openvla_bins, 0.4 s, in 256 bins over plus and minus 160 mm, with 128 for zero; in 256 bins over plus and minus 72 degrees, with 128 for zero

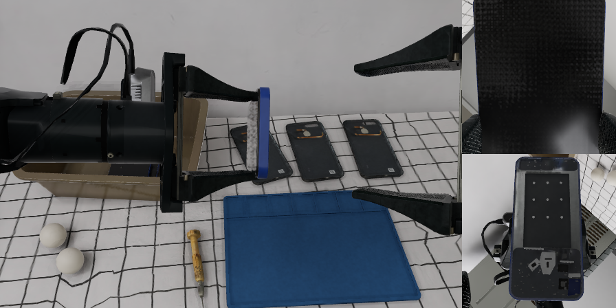R 117 -17 319, -83 -3 56, 0 100 4, 94. L 13 -18 380, 97 1 25, 2 -100 -1, 69. Camera 554, -2 -69 -72

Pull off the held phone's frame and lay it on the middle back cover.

117 128 135 127 124 129 239 129 128 127 128 128 128 73
